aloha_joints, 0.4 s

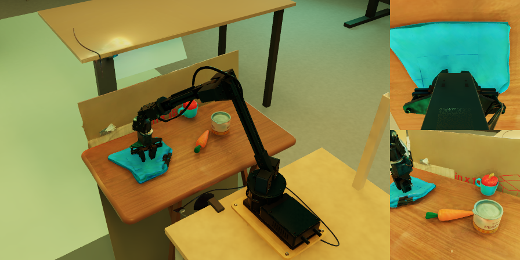R joints 27 26 8 0 53 35, 325 172 21, 3 3 -100, -14 -99 -3, 23. Camera -501 563 818, 65 -45 -61, -56 -83 0
[0.479, 0.453, 0.134, 0.003, 0.925, 0.612, 0.41]

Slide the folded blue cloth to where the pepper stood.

[0.481, 0.240, 0.511, -0.008, 0.790, 0.625, 0.40]
